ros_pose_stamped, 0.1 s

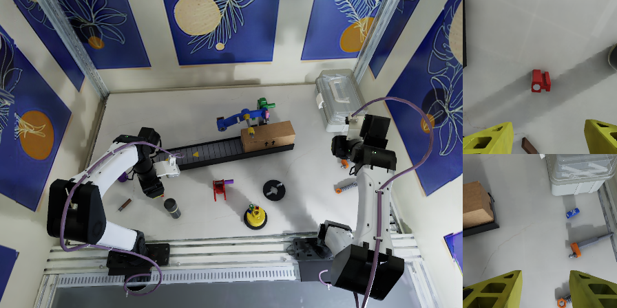R 269 -368 229, 68 -8 -73, -11 -99 0, 33. L 217 261 86, -3 2 -100, -91 -41 2, 51. Camera -196 -23 941, 53 1 -85, -3 -100 -3
right_pose: {position: {x: 0.2685, y: -0.3681, z: 0.2285}, orientation: {x: 0.929, y: -0.051, z: 0.367, w: 0.022}}
right_gripper: {position: 0.0333}
left_pose: {position: {x: 0.2174, y: 0.2611, z: 0.0861}, orientation: {x: 0.840, y: -0.543, z: -0.018, w: 0.003}}
left_gripper: {position: 0.0505}

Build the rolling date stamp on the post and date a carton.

right_gripper: {position: 0.0335}
left_pose: {position: {x: 0.2262, y: 0.2608, z: 0.0921}, orientation: {x: 0.896, y: -0.443, z: -0.029, w: 0.002}}
